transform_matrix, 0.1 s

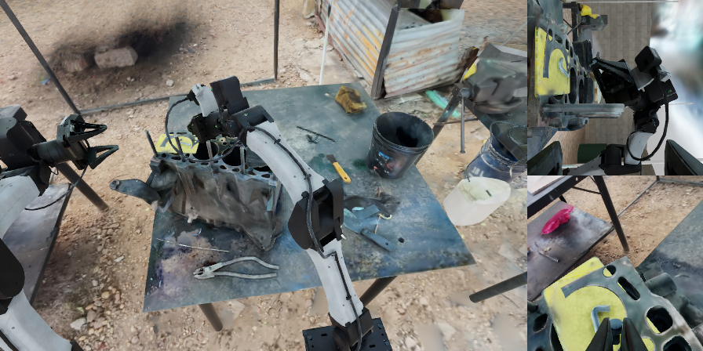R 520 25 297, 52 71 -47, 70 -67 -24, 9. L 474 231 323, 26 -96 0, 1 0 100, 65. Camera -90 -86 799, 63 -9 -77, -14 -99 0
right matrix: 0.487 0.700 0.523 0.520 0.207 -0.674 0.709 0.025 0.849 -0.236 -0.473 0.297; gripper: 0.009
left matrix: 0.964 0.008 0.264 0.474 0.264 0.003 -0.964 0.231 -0.009 1.000 0.001 0.323; gripper: 0.065

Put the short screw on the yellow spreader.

right matrix: 0.543 0.688 0.481 0.519 0.231 -0.674 0.702 0.033 0.807 -0.270 -0.525 0.267; gripper: 0.000
left matrix: 0.965 0.007 0.264 0.474 0.264 0.003 -0.965 0.231 -0.007 1.000 0.001 0.324
